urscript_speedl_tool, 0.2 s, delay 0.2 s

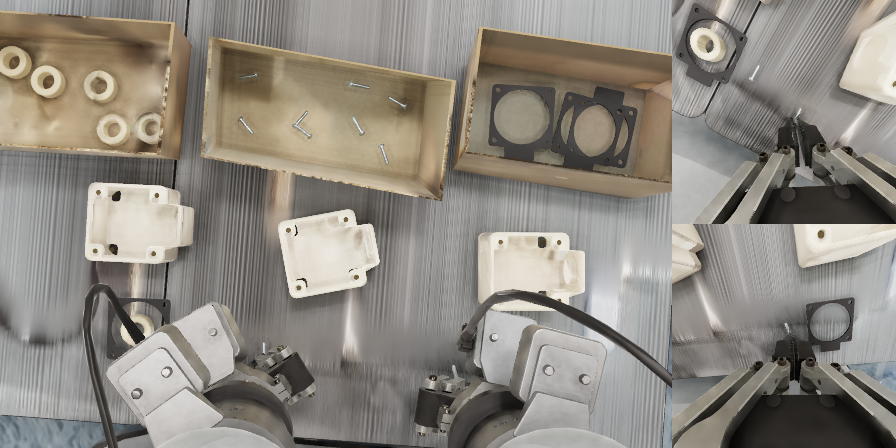R 102 664 -125, 0 100 0, 98 0 -20, 4. L -60 671 -107, 0 100 8, 84 -5 55, 4. Camera 688, 0 100 2, 100 0 0

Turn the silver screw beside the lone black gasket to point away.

speedl(in_tool([-0.001, 0.009, 0.022, 0.01, 0.01, 0.35]), a=5) # right
rq_move(253) # right
speedl(in_tool([0.010, -0.002, -0.004, 0.00, 0.02, -0.01]), a=5) # left
rq_move(207) # left
